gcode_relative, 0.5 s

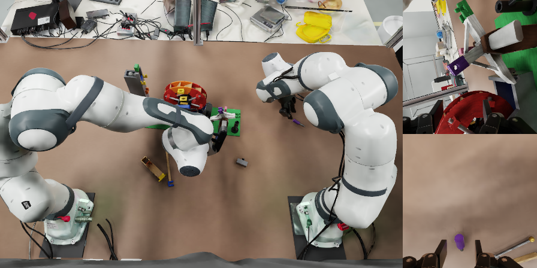R 456 -475 46, -29 -51 -81, 86 -50 1, 40. L 377 -44 188, 91 -18 -38, -33 24 -91, 59. Camera -186 -5 1092, 45 -1 -90, 1 -100 2

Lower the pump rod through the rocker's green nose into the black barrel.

T1 G91 G1 X-2.2 Y-48.4 Z17.4 A8.6 B-10.8 C-13.6 S40.0
T2 G91 G1 X0.0 Y0.0 Z0.0 A0.0 B0.0 C0.0 S58.2
